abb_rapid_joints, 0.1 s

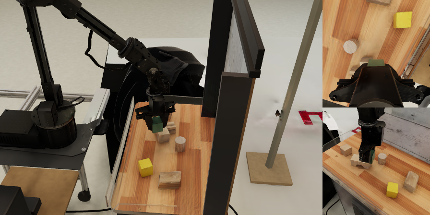R joints 7 -1 41 0 47 76, 243 33 76, 2 0 -100, -93 -36 -2, 28. Camera 301 -599 613, -6 79 -61, 100 7 1
MoveAbsJ [7.0,-0.6,41.3,0.2,47.1,75.8], vmax, fine, tool0;
g_MoveTo 27.8;

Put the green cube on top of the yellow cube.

MoveAbsJ [-1.1,-3.3,43.1,0.6,48.6,67.2], vmax, fine, tool0;
g_MoveTo 14.3;
